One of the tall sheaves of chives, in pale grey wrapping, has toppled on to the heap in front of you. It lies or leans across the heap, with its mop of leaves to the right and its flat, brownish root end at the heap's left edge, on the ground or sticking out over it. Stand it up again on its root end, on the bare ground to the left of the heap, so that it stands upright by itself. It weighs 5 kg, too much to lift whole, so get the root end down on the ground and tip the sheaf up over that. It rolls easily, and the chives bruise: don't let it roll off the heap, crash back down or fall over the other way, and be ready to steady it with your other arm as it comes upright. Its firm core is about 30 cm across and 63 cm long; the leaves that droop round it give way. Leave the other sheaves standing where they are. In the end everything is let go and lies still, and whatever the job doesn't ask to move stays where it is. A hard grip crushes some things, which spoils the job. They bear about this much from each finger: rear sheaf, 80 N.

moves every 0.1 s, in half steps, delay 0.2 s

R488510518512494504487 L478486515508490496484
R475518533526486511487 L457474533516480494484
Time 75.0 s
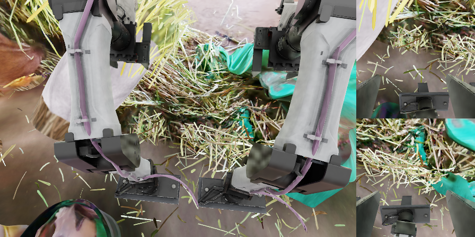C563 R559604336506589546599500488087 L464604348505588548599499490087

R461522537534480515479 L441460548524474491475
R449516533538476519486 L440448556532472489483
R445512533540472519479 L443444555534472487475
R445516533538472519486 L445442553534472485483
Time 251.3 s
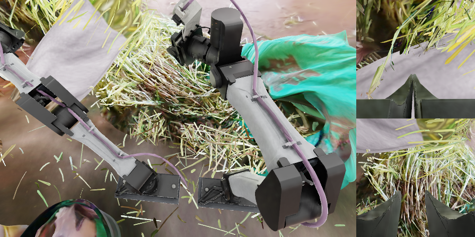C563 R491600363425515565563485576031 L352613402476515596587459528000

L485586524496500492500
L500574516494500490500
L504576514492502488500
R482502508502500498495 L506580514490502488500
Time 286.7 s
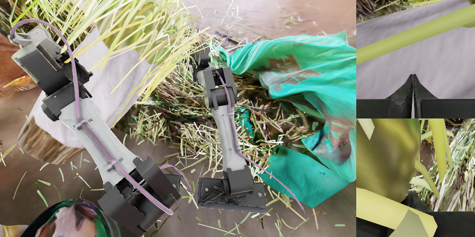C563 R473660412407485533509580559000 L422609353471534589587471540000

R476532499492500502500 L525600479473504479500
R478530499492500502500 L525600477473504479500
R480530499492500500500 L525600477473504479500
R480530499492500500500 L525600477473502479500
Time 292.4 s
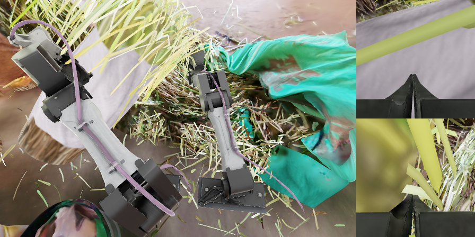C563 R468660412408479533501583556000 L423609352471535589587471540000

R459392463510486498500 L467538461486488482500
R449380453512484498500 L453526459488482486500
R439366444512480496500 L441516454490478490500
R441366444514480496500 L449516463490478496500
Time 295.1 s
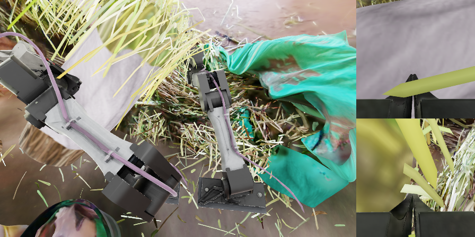C563 R467659412408480534501585552000 L417612346475541588580458542000

R486440492512498500500 L514536498498506490500
R486434492512498500500 L514536498496506490500
R484428492514498500500 L514536498496506490500
R484422492514498500500 L512534500494504490500
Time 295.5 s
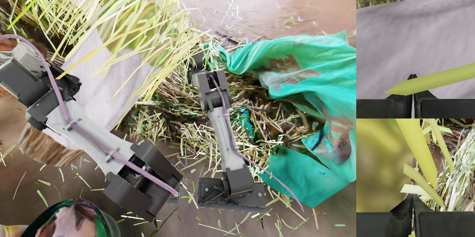C563 R467659412408480534501585552000 L417612346476539589581458541000

R484420492514498500500 L512534500494504490500
R484420492516498500500 L512534500494504490500
R484420492516498500500 L512532498494504490500
R484420492516498500500 L512532498494504492500
R484420492516498500500 L514532498496504492500
R484420492516498500500 L512532498494504492500
R484420492516498500500 L512534500494504490500
R484420492516498500500 L512534500494504490500
R484420492516498500500 L512532498494504490500
R484420492514498500500 L512532498494504492500
R484420492514498500500 L512532498494504492500
R484420492514498500500 L512532498494504490500
R484420492516498500500 L512532500494504490500
R484420492516498500500 L512532498494504492500
R484420492514498500500 L512530498496504492500
R484420490514498500500 L512532498494504492500
R484418490516498502500 L512534498494504490500
R484418490514498502500 L512534500494504490500
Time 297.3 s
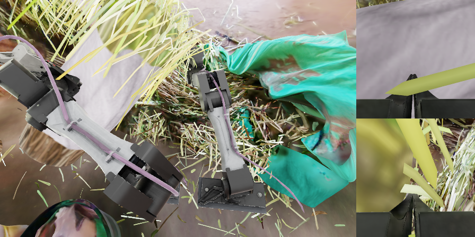C563 R467659413408480535502585553000 L417613346476539589581458540000

R486420492514498502500 L512532498494504490500
R486420492514498502500 L512532498494504492500
R484420492514498502500 L512532498494504492500
R484420490514498502500 L512532498494504492500
R486420492514498502500 L512532498494504490500
R486420492514498502500 L512532498494504490500
R486420492514498502500 L512532500494504490500
R478422483516494500500 L512534498494502492500
R471424477516490500500 L512536498494502494500
R463426473518486500500 L510540498492502494500
R455428467518484500500 L510544498492500494500
R447430461520480501500 L508546496492500496500
R441430454520476501500 L506548494490498496500
R441430454520474501500 L502546494490498494500
R441428452520474501500 L500540494490498494500
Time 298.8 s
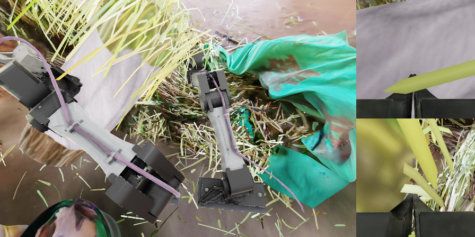C563 R467659413408480535501585553000 L418613345475538589582459540000

R443424450520472501500 L498536492492498492500
R443420448520470503500 L496534492492498490500
R443416446518468502500 L494532490494498488500
R443414444518468502500 L492530490494498488500
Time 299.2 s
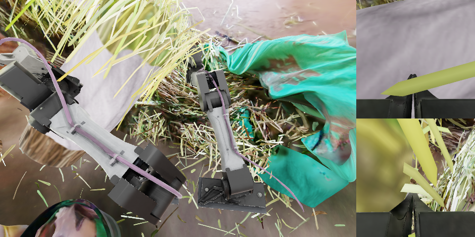C563 R465658413408480535501585553000 L417612344474538589582459541000

R449418445516468502500 L494530490494500488500
R453422443514468500500 L496532492494502486500
R456422441514466500500 L496530492494502486500
R458420441514466500500 L494530494494502486500
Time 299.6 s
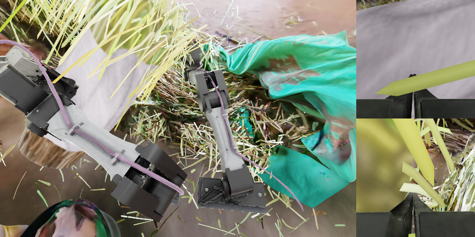C563 R463654413408477532498584554000 L415611342473537589580458542000

R457422443516468500500 L494530496494500488500
R459424443516468500500 L496530496494500490500
R459424443514468500500 L496530496494502488500
R461426443514470500500 L498532498494502488500
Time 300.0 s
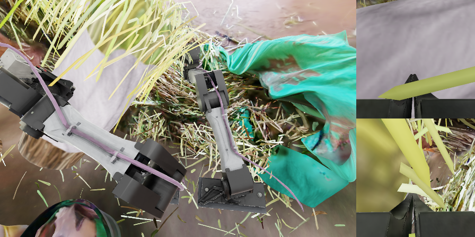C563 R462651412407477529496583555000 L414611340473537589579456543000

R461428445512472502500 L498530500496502488500
R463430447510472502500 L500532500496504488500
R463432449508474500500 L502532502496504488500
R463436451508474500500 L504532504494504490500
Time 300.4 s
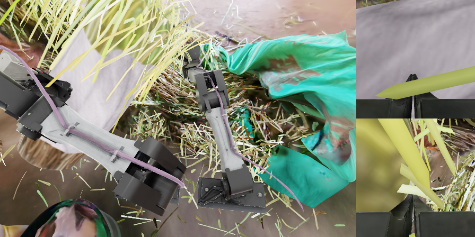C563 R462649411407476526495581558000 L413610339472537589578455543000

R463438453508476500500 L506534506494504490500
R463438453506476500500 L506534506494504490500
R463438453506476502500 L504534506494504490500
R463438453508476502500 L504534506494504490500
R463438453506476500500 L506534506494504490500
R463438453506476500500 L506534506494504490500
R465438455506476500500 L506534506494504490500
R465440455506476500500 L504534506494504490500
R465434453508474500500 L502530504494502490500
R465430451508472500500 L498526504494502490500
R465424449508470500500 L492522500496502488500
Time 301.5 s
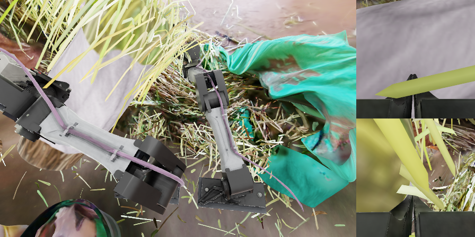C563 R462648410406475525494581559000 L412610339472537589577454544000

R465420449508470502500 L490520498498502488500
R467418451508472502500 L492518496498504486500
R469422453506474504500 L496518498500506486500
R473428459502476504500 L500516502502508484500
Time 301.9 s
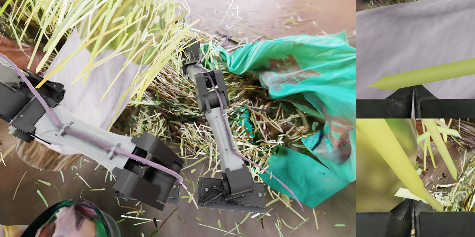C563 R460643407404475515490577563000 L407608336467536587575454547000

R475432465498480504500 L506514504502512484500
R475438471496484506500 L512516506504514482500
R477444477492488508500 L520516511507518480500
R476446481490492510500 L524516511509518478500
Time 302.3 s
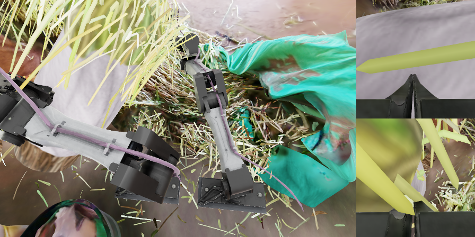C563 R459636402403477502485573567000 L401607332462536585573455552000

R472446485488494514500 L526516511509520476500
R470444489486496514500 L528514513509520476500
R468442491486496514500 L526512511511520478500
R468444495482498514500 L528512515513522478500
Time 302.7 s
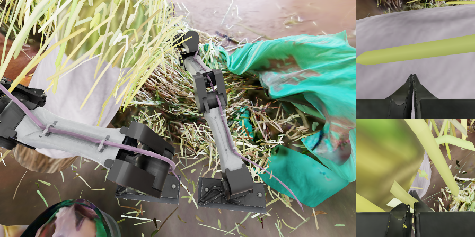C563 R458631397402481492481569569000 L397606329460536584570453554000

R472450499478502515500 L534512519513524476500
R476464513472506517500 L543514527513526474500
R478468517470508517500 L547516531513528474500
R476464513472508517500 L545516529513526476500
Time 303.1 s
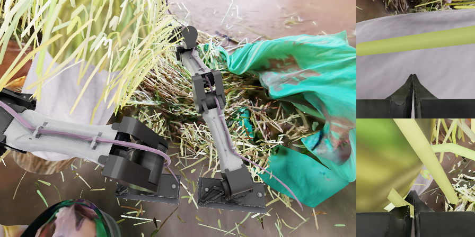C563 R457626392402486484479566572000 L393605326458536583568452555000

R474464517469510521500 L543516529513526476500
R474462515471510521500 L541516529513526476500
R472458513471508521500 L539514527513524476500
R470456511473508521500 L537512525513522478500
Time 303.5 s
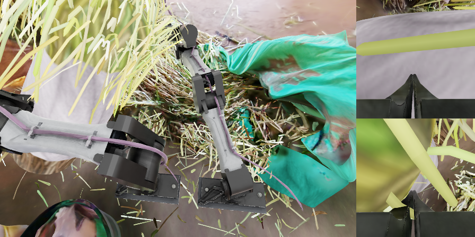C563 R457626391402488481478566572000 L393605325460536584567449554000

R470458515471510523500 L539512527511522480500
R471466525465514527500 L545514533511524480500
R473472529465516527500 L549514537511526480500
R473472531465516527500 L551514537511526480500
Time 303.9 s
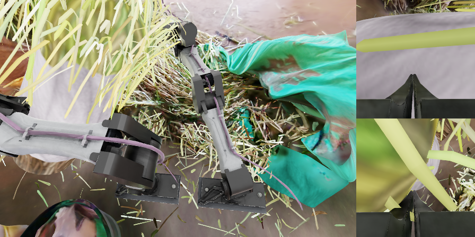C563 R456624388403492478478565573000 L391605323459536584566448555000

R473472531465516525500 L551514537513526480500
R473472531465516525500 L551514537513526480500
R473472531465516525500 L551514537513526480500
R473472531465516527500 L551514537513526480500
R469480527465514523500 L545514533511524480500
R465488521465512521500 L539514529511522478500
R460490515465510519500 L531512525513520478500
R456496509466508517500 L521510521513518478500
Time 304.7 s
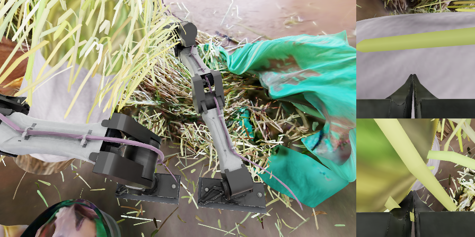C563 R457623388403492478477564573000 L391605323459536584565447555000

R452500503466506515500 L516510514511516478500
R446504499466504513500 L508508510511512480500
R444512497466502511500 L504508508508510482500
R444524495466502509500 L502508508508508484500
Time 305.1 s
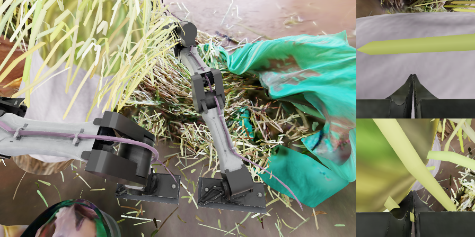C563 R456622387403492477477564573000 L389605322462536585563443552000

R446528499464504509500 L504506510508510484500
R450530501462506509500 L506506512510512484500
R452534505462508509500 L508506514510512484500
R452536509462508511500 L510504516512514484500
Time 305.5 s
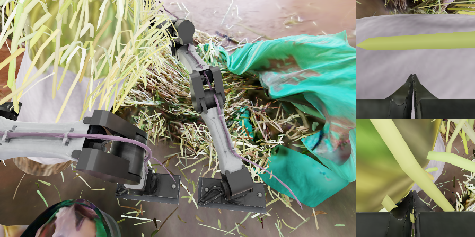C563 R453618383404492474475563573000 L385605319460536584560441554000

R454538511464510511500 L510504516512514484500
R454540515462510511500 L510504518512514484500
R457544519462510509500 L515504522510514486500
R459546519460512509500 L517502522510514486500
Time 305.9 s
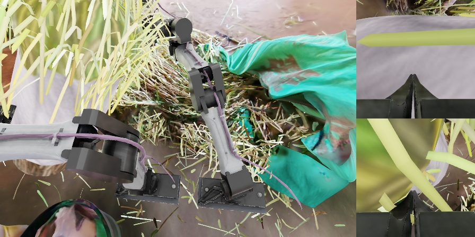C563 R452615380404491474473562574000 L382606317460536584558439554000

R461548521460514507500 L515502522512514484500
R461550523460512507500 L517502524512514484500
R463550523464512507500 L517502524512514486500
R465552525462514507500 L519502525512514486500
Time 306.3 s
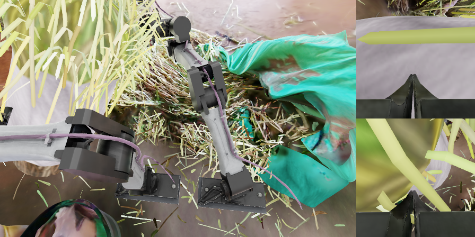C563 R450613379404489474473562574000 L380606315460536584556437554000

R467556527462514507500 L523500529512516486500
R469558529462512505500 L525500531510516486500
R471560531462512505500 L527500533510516488500
R473562533462512503500 L529500533510518488500
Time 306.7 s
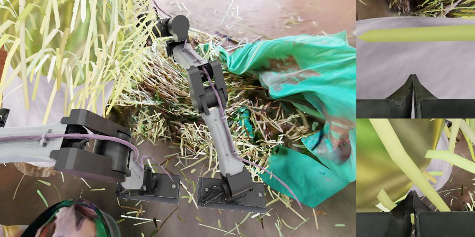C563 R449611378404488474472561574000 L379606314459536584555437554000

R473562533462512503500 L531500533510518488500
R473562533462512503500 L529500533510518490500
R475562527468510503500 L529500533510518490500
R477562525470508501500 L529500533510516490500
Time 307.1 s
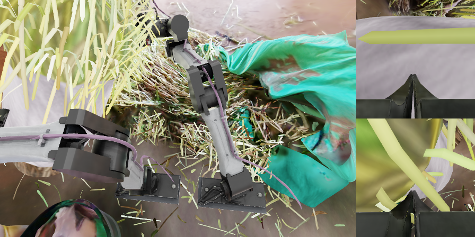C563 R449611379404486476473564572000 L379606314460536584555436554000

R477562523470508501500 L529500533510516490500
R479560519474504499500 L529500533510516490500
R482560516476502497500 L529500533510516490500
R484560514478502497500 L529500533510516490500
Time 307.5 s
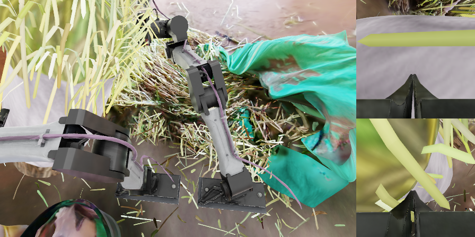C563 R448611380404483480474566571000 L379606314460536584555436554000

R484562514478502497500 L529500533510516490500
R482562512478502495500 L527500533512516490500
R480562507478502495500 L525498531512516490500
R478558501480500495500 L521500529512516488500
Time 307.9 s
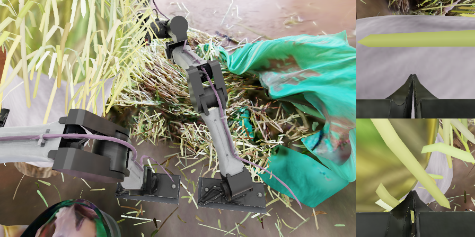C563 R448611380404482481474566570000 L379606314460536584555436554000

R476556493484498494500 L517498526514516486500
R472554487486498494500 L511498524514514486500
R470552481488496494500 L507496520512514486500
R471550479490496492500 L508496518512512488500
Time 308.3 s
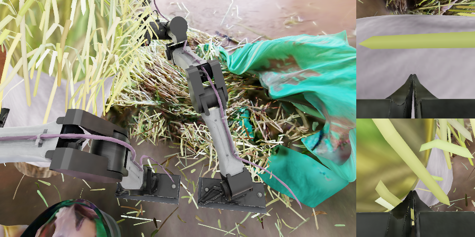C563 R447611381403480485475568569000 L378606315462535585554434552000

R471552479488496492500 L506496518512512490500
R473552479490494492500 L507496520512512490500
R474554481490494490500 L507494522514512488500
R477554479490494488500 L509494524514514488500
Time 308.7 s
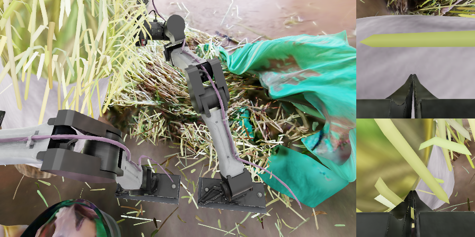C563 R444608379403478486475567570000 L375606313461535585552432552000

R479554475494492486500 L509494526514514486500
R479552473496492488500 L509492526514514488500
R479552471498490488500 L509492526514514488500
R481554473496490486500 L511492526516514488500
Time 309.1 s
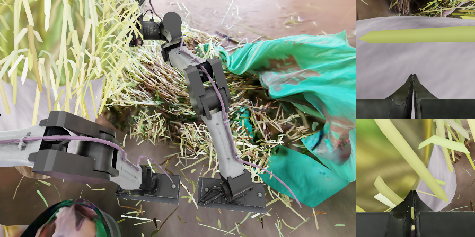C563 R442605376403479488476568570000 L372607311460535584550431553000

R481554473494490486500 L513490530516516486500
R483556474496490486500 L515490532516516486500
R485558476496490486500 L515488534516518488500
R488562482496490486500 L523488539516518488500
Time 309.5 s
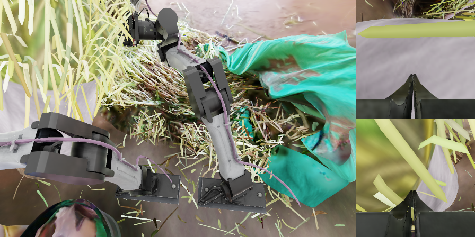C563 R439602373403480488477567571000 L368608308458536583547430554000

R490564484496490488500 L525486541518520488500
R490566484494490486500 L527486543518520488500
R488568484492490486500 L527484545518520486500
R488568482492488486500 L527484545520520487500
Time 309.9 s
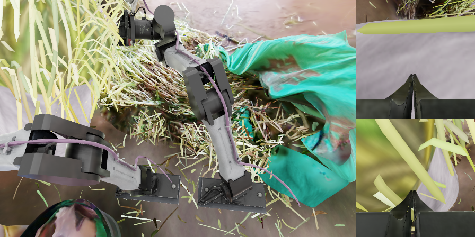C563 R438600371403480489478565573000 L366608307457536583546430555000

R488570482492486486500 L527484545520520487500
R492574484492486484500 L531482547520522489500
R496578488492486484500 L535482549518522488500
R498584488492484484500 L537480551518524490500
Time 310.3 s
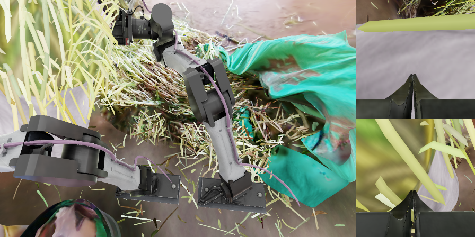C563 R436598370403479490479565573000 L364609306456536582544429555000

R498588490490484484500 L539480553518524490500
R498590490488482484500 L539480553520524491500
R498590490488482484500 L539480553520524491500
R498588490488482482500 L539480553518524490500
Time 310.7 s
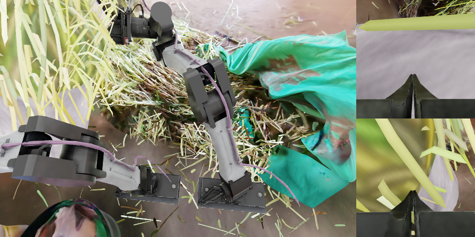C563 R436597370403478491479563575000 L364609306456537582544429555000

R498586492488484482500 L539480553518524490500
R498586492488484482500 L539480553518524490500
R496586492490484482500 L539480553518524492500
R496584490490482482500 L537480553518524492500
